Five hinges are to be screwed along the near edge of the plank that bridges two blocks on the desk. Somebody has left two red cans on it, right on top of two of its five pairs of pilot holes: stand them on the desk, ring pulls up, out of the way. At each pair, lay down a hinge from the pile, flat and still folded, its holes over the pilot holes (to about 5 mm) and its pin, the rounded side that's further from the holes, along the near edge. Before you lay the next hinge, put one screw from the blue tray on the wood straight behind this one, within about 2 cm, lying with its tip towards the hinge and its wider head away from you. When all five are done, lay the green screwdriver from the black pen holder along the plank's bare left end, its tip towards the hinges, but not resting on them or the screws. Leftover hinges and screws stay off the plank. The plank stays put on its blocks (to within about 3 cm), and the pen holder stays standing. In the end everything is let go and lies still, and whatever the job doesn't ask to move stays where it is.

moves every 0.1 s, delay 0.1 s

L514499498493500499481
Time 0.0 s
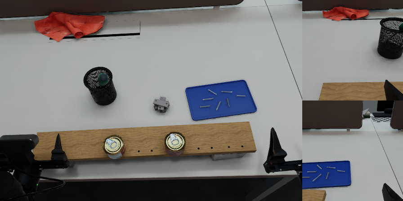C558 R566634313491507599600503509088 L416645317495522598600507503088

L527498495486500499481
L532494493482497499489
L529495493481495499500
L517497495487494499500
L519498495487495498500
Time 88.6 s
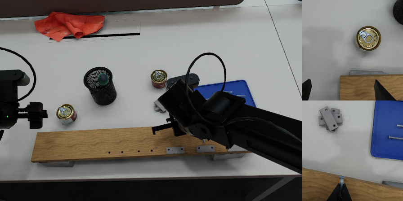C558 R504650325489587548598502520003 L408640328501588548600500498066

R489511479500517498500
R493510484501513498500
R501514495502509498500
R505517502502506497500
R506516504502503497500
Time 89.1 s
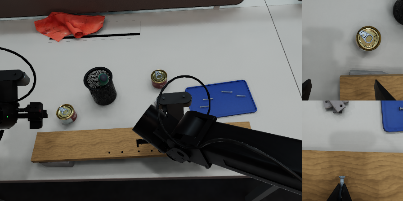C558 R499655318496588548600502505003 L408640328501588548600500498066

R505508503502502497500
R505503504502502498500
R505502503502502498500
R505502503502502497500
R505502503502502497518
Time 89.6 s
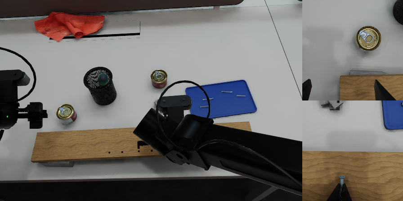C558 R499657318496588548600502505003 L408640328501588548600500498066

R505502503502502497518
R504502502501502498512
R503502501
R502501500
hold
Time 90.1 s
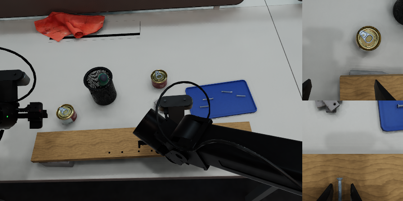C558 R500657319498587549600501503019 L408640328501588548600500498066

hold
R501488500
R501475500
R500478500
R500489500
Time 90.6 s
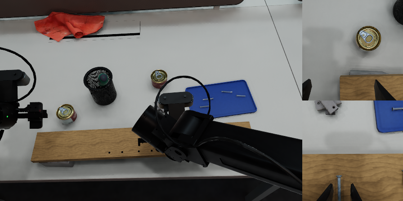C558 R500652319499587550600500503019 L408640328501588548600500498066

R500498499
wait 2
R499498500
hold
R512498502 L513502500499504500492
R525497505 L527503500499507501492
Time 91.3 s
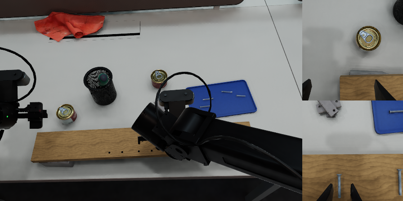C558 R502651318499587549600500502019 L408640329501588548600500496063

R534496507 L536504499499508501495
R536497508 L537504498498507501500
R528498506500499500500 L529502499499505501500
R528498506 L529503499499505501500
R531498507 L532503499499506501500
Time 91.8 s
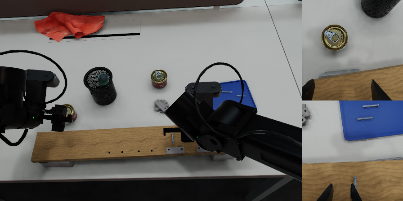C558 R518650322501587550600499500020 L425641328507589546598502482059

R535498508 L537503500499507500500
R522499506 L524501501499504500500
R521499504 L523501501500504501500
R527499506500499501500 L529502501499506501500
R535498508 L537503500499508501500
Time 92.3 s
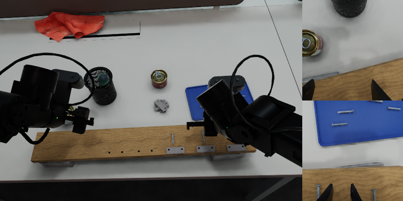C558 R533648326501587550600500499020 L440643328512590542596501470059

R524499506 L526501501500505501500
R522498505 L525501501500504501500
R527498506 L530502501499505501500
R535497508500499500500 L537503499499507501500
R523499506 L525501500500505500500
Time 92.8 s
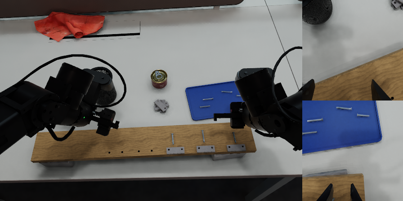C558 R548647329502587550600500497020 L456644328515591538591502459059

R522499506 L525501501500505501500
R527499507500497501500 L531502501499506501500
R534497508 L539503499499508501500
R521498506 L525502499499505501500
R516498506500497501500 L524502502500505501500
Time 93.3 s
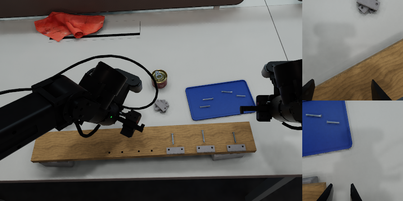C558 R562646332503587549600498496020 L470645327519592535586502449059

R518497507 L530504503499506501500
R524497507 L538505503499508501500
R515499505 L525503502499506501500
R503500503501497501500 L521506509499506501500
R497500502 L523510516499508501500
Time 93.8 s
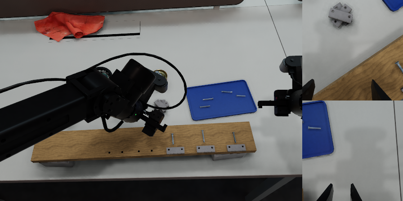C558 R570645334503587549600499496020 L482647330521592532581502442059

R497500502 L529514520499510501500
R497500502 L520515526499510501500
R498500502 L510515529499509501500
R497500502 L503514527499508501500
R498501501 L502511522499507501500
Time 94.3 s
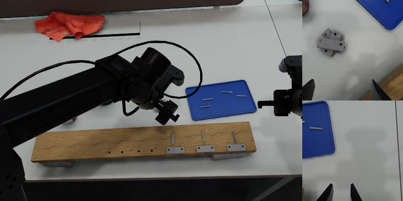C558 R570645334502587549600499497020 L490655343523594527573502432059

L503511514499507500500
L502511509499506500500
L501511507500505500500
L502508506500504500500
L502506505500503500500
